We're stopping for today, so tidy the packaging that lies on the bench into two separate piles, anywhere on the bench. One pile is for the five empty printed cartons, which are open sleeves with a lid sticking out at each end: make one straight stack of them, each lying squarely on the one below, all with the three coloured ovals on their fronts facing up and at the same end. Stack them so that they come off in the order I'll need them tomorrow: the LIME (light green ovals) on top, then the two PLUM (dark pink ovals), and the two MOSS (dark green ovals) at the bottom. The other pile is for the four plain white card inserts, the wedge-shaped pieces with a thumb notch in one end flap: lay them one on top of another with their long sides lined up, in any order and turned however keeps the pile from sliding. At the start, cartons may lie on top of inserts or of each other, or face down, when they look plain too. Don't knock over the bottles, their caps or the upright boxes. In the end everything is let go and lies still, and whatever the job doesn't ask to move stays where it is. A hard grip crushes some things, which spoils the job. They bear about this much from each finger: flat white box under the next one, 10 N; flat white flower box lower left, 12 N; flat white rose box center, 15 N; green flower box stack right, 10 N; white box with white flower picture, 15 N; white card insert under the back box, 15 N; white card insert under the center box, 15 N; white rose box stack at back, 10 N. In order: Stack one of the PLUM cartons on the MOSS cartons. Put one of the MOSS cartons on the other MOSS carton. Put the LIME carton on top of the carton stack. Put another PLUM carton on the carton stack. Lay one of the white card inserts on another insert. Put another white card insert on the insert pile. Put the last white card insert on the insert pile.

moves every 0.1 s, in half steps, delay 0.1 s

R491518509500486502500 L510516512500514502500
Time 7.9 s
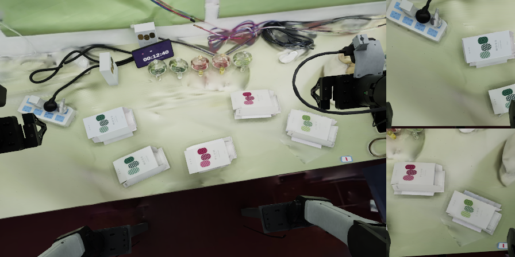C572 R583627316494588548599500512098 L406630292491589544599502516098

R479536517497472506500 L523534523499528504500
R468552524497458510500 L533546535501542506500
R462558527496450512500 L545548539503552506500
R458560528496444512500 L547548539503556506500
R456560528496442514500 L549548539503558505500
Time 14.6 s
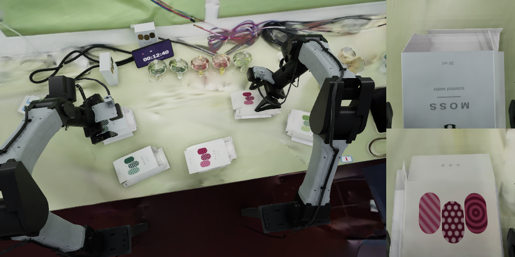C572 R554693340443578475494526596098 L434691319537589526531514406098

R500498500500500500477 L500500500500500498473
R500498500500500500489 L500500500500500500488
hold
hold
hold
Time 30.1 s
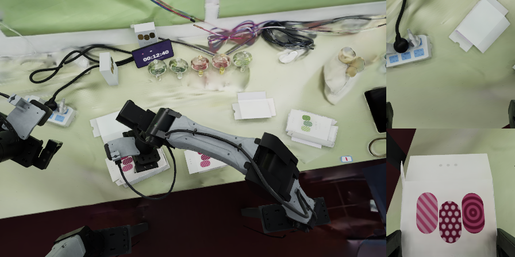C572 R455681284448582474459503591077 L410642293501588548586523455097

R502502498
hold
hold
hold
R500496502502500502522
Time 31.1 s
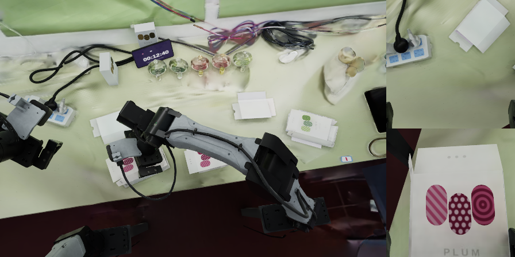C572 R458680283453583471459508591097 L410642293501588548586523455097

R559424524511514510500 L518506501500504500500
R577426527513516510500 L534510501498506500500
R581436529512516512500 L548516501498510500500
R556450522513510510500 L536520499496506499500
R556460520513510508500 L547530498494506499500
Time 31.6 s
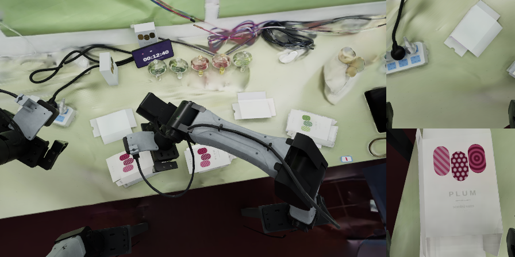C572 R471675286451584476466507594097 L415641293504587549584524451097

R564464519513510508500 L561536498494508501500
R580462523513512508500 L577542497492512499500
R557456524515508510500 L553534495492504499500
R556456522517508510500 L551534497494504501500
R564464519515508510500 L561538498494506501500
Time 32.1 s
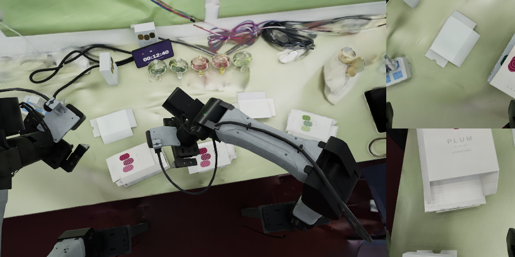C572 R485674290450585481473506596097 L428645293509587548578523442097

R580468523515510508500 L575542496494510501500
R556464522515508508500 L551536495492504501500
R554464520515506508500 L551536495494502501500
R564470519515508508500 L559538496494506503500
R582472522515510506500 L575542496492510503500
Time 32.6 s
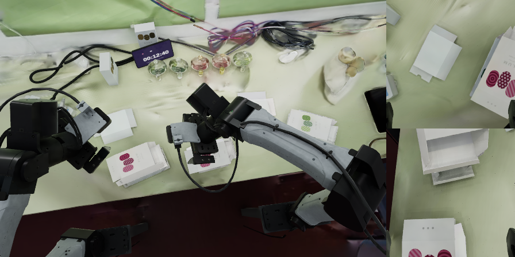C572 R500673293449585487480503598097 L443648293515587546571523434097

R558470516515506508500 L551538497492504503500
R559470514513504506500 L551544499492502503500
R569478514511506506500 L559548498492506503500
R583478516511508506500 L575552498491510505500
R557474510513504506500 L551546497489506505500
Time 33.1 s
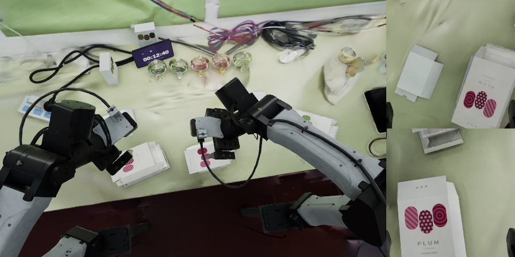C572 R513673297449585493487500599097 L456651292520587545565522428097

R553474507513502506500 L551546497491504505500
R563478509511504506500 L559546498493506505500
R581480513511508506500 L575552496491510505500
R555478510513504506500 L551550497491506507500
R553478507513500506500 L553546497491506507500
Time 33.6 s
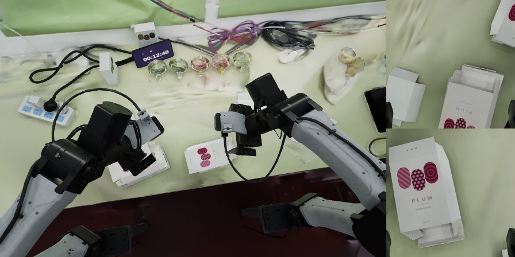C572 R529672301449586500496497600097 L471656292525588540557520421097

R561480509513502506500 L561542498495508505500
R579482513513506506500 L579544499495512505500
R553482507513502506500 L556532502497508506500
R551482507516500504500 L558526504497508504500
R559484508514500504500 L569518510502508500500
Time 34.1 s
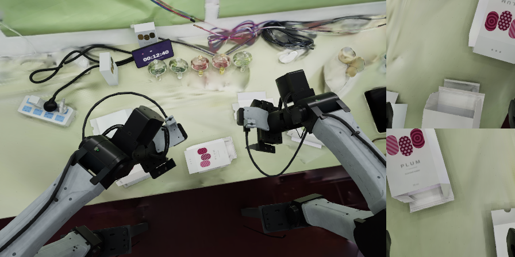C572 R543671304448585505501495600097 L482662291526590534550518415097

R577484513514504504500 L586522508502512500500
R553484509516500504500 L562524505500508502500
R551482511516498502500 L560524504500508502500
R559482510514500502500 L568520505500510502500
R574482518516504500500 L584522506500514500500
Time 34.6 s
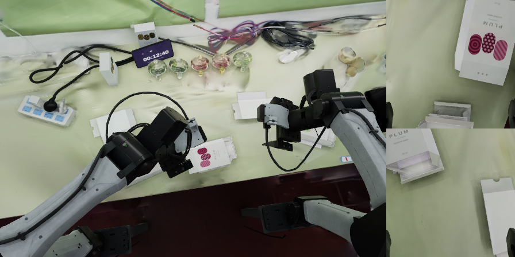C572 R556671306448585509507494600097 L494665291530590532543517411097

R552482519518500501500 L562522503500508502500
R553482524516500500500 L558524502500508502500
R561480525516502500500 L562522503500510500500
R576480531516506500500 L574526502500512500500
R555480526516500498500 L555526498500510502500
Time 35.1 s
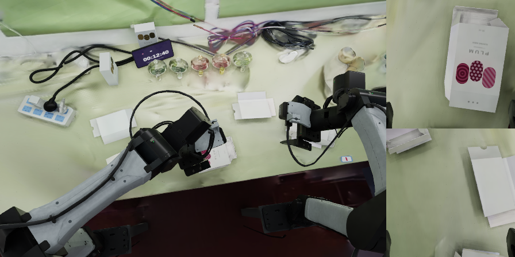C572 R572672308449585515515492599097 L507669292532590529535517408097

R555480526516500498500 L545530494500510502500
R563480525516502498500 L537532495500510500500
R581480529516506498500 L541538494500512500500
R557482524515502496500 L531536492498510502500
R557484524515500496500 L522542487495510503500
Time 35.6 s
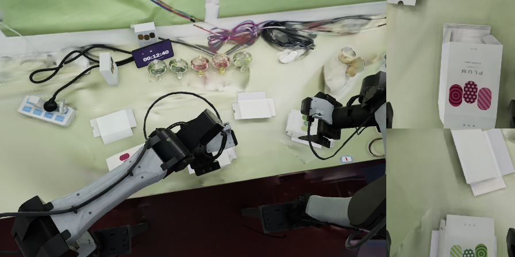C572 R585672311450584519520490597097 L513672292534590528532517407097

R565486525515502496500 L518544488498510502500
R577490527515506496500 L516548486497512504500
R559490522513504496500 L507556481495510507500
R536502517511502495500 L503558478493510509500
R520510515511502495500 L501554478493508509500
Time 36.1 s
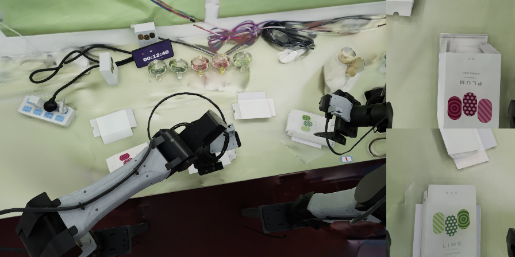C572 R598673314451584524525487596097 L516674293538588528528518406097

R514518512511502495500 L501548480493506507500
R507522505506504499500 L501548480493506507500
R504522501 L501546482495506507500
R504516501 L501546482495504509500
R504514503504504501500 L501546482495504509500
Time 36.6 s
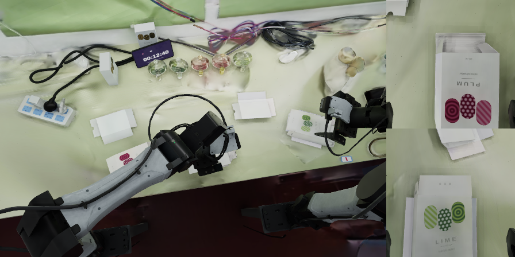C572 R600677315452584527526484595097 L516675292538588527527518405097

R506514503506504499500 L501546482495504509500
R504514503504504499500 L498546484495504507500
R502510502 L498544484495504507500
R502504502 L497544481493504509500
L498540484493504509500
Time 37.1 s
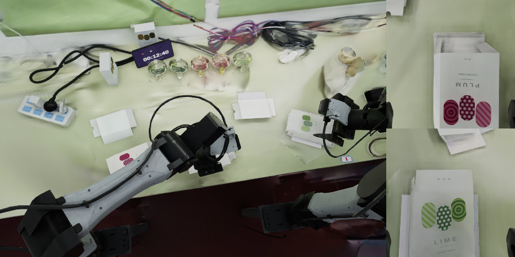C572 R601680316453584529527483595097 L516676292538588527526518405097

L498540484495504507500
L498534486495504507500
L499520490
L501506496
hold
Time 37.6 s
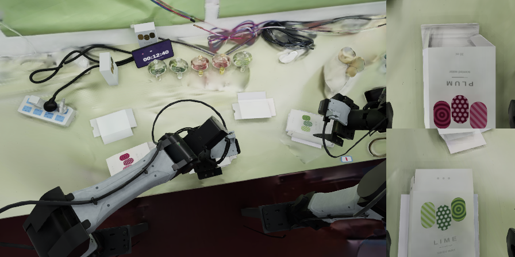C572 R601681316453584529527482595097 L516681290536590524524516404097

hold
R500496500
R500496500
R500496500
R500494502
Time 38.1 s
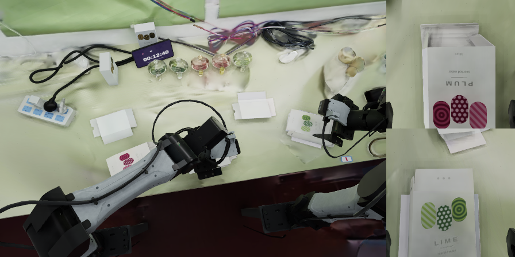C572 R601681316453583529528482594097 L516681290536590524523516404097

R500494500
R502514500 L504516499500500498500
R502532500502500500500 L506528499501500496500
R501536496 L504530499
R499536494 L502530498500500498500
R501536496495500503500 L504526499
R501538496495500505500 L504526499500500498500
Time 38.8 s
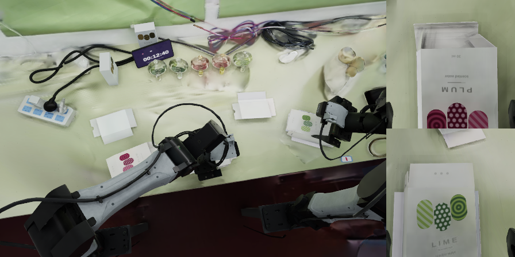C572 R602685316455583533528479593097 L517686290538589525523517404097

R499534496493498505500 L504520499
R497532495493498505500 L502518500
R498532498495498503500 L504518501
R497534495495498503500 L504518501
R497534494493498505500 L504520499
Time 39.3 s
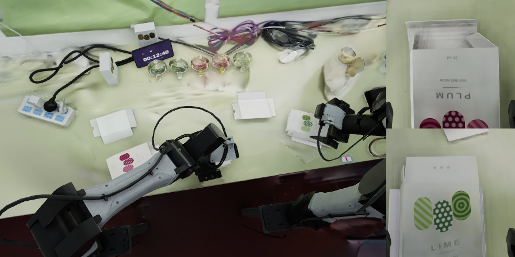C572 R602689316455583533529479593097 L517690289539589525523517404097

R497530494493498505500 L502516500
R499524496495498503500 L502512500
R497520495495498503500 L502506502
R497518495495498503500 L502504502
R497516495495498503500 L502504502
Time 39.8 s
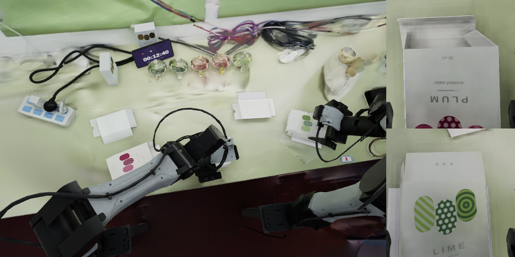C572 R602691316454583532529480593097 L517691289538589524522517404097

R497516495495498503500 L502504502
R498514498
R498508498
hold
hold
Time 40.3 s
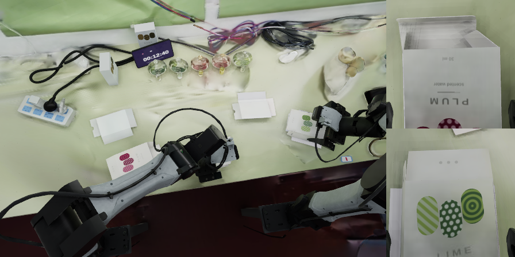C572 R602692316453583530529482594097 L518692289538589524523516404097

hold
R500500500500500500476 L500500502500500500476
R500500500500500500476 L500500500500502500476
R500500500500500500488 L500500500500502500489
hold
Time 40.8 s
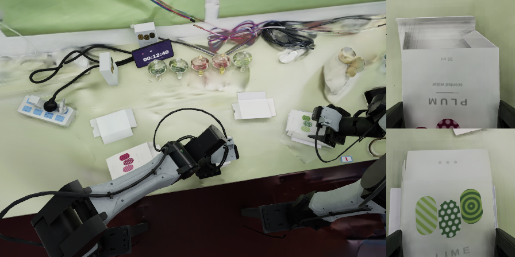C572 R602692316453583531529482594075 L518692289539589524523516404076

hold
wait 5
L507476507503500494500
L516454514505500491500
L514438512505498491500
L514418512505498491500
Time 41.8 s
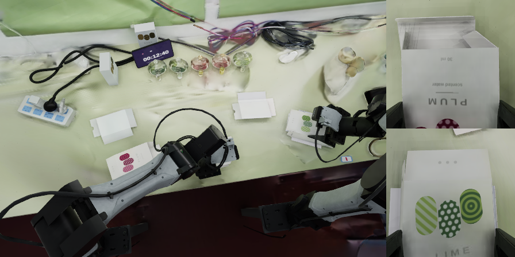C572 R602692316453583531529482594075 L518692289538589523522516404076

L505402507503496492500
L497390504501492494500
L471376490501490490500
L448368481504486486500
L433386472504486484500
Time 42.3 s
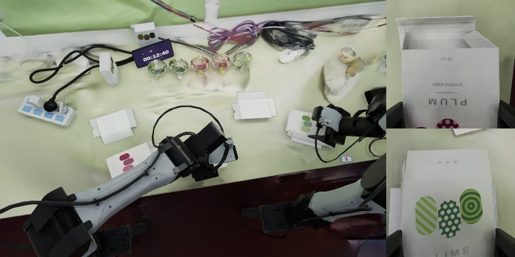C572 R602692316453583531529482594075 L513682285533593519522511403076

L423418471504484486500
L418458466499486494500
L439478475496488497500
L441476476497488495500
L433472470499488494500
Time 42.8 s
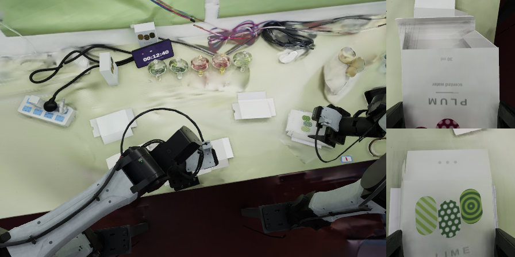C572 R602692316453583531529482594075 L500671279536591521528511405076

L418470462499488494500
L443468474501490494500
L443472476499490494500
L435480471497490495500
L424480465497490495500
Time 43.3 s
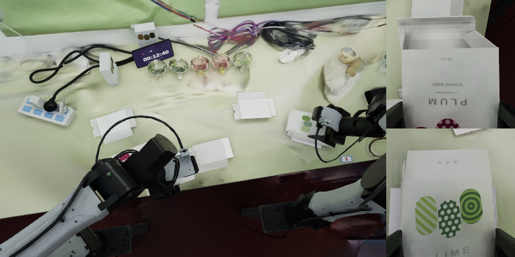C572 R602692316453583531529482594075 L485669271534592520534507406076

L445476472501492494500
L455478478501494494500
L458486480
L458488480
L466486483502496498500
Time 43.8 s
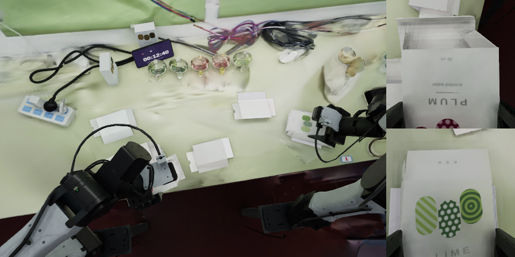C572 R602692316453583531529482594075 L476666267535592520538505408076

L472488486
L475488488
L475490490
L477490491500498498500
L479492489
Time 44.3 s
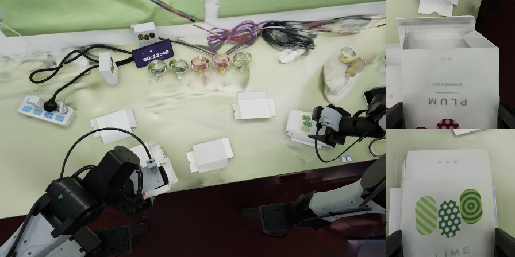C572 R602692316453583531529482594075 L471665264535592520539505408076

L479492489
L485492492
L489492494
L493494495
L492494497
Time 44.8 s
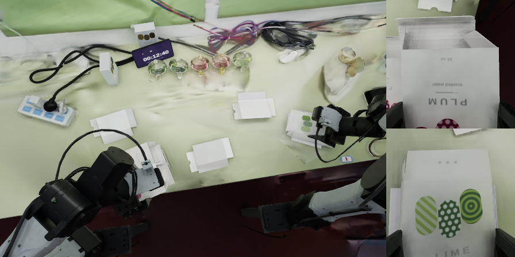C572 R602692316453583531529482594075 L469665263535592519539504408076

L492494497
L492494497
L494494497
L496496497
hold
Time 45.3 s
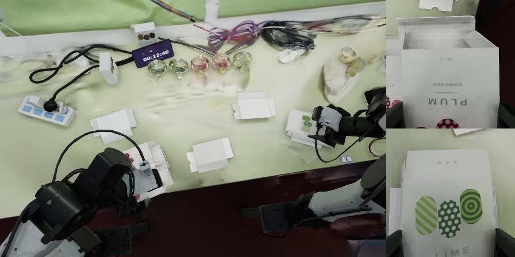C572 R602692316453583531529482594075 L468664263536591520540505408076

hold
hold
L491502523
L481504546
L476508567
L482504574500510498500
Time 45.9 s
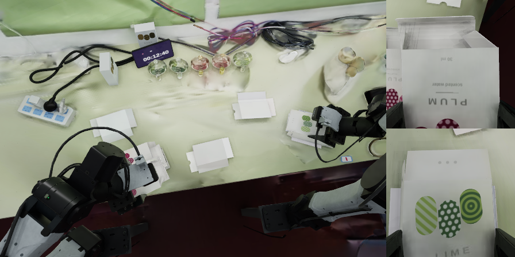C572 R602692316453583531529482594075 L465665267534592520543504410076

L487494575505512497500
L500482561509514495500
L503488549511514495500
L504496543509510495500
L502502541509508495500
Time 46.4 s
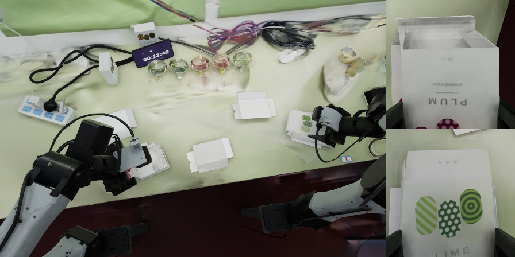C572 R602692316453583531529482594075 L460669277534593517541502409076

L503502535506506497500
L504502527505506497500
L505506519
L506508515
L507512509
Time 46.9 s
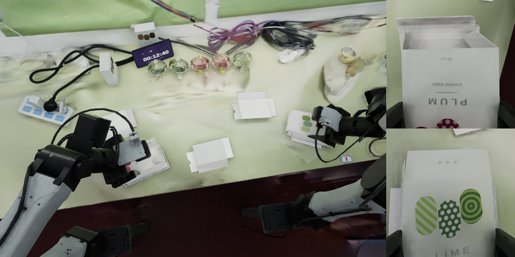C572 R602692316453583531529482594075 L460670281535592518539504408076

L505520505
L504522503
L504516503
L504510503
L505506505
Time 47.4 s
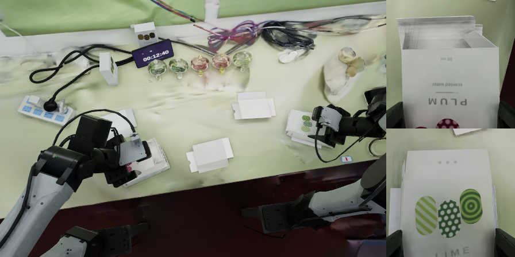C572 R602692316453583531529482594075 L460673281536591519538504408076

L505506505
L505506505
L505506505
L504504503
hold
hold
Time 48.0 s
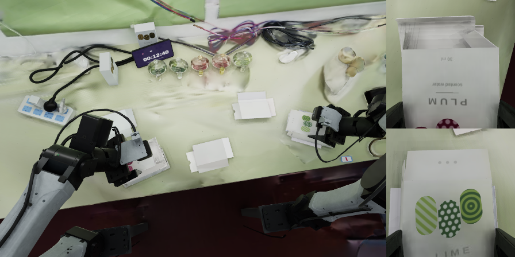C572 R602692316453583531529482594075 L460673282536591518538504408076

hold
R507486509505500497500 L503488506504500499522
R514470518509500493500 L506478515508500497522
R510452516509500493500 L502458514508498499511
R508434515509500493500 L498438512508498499500
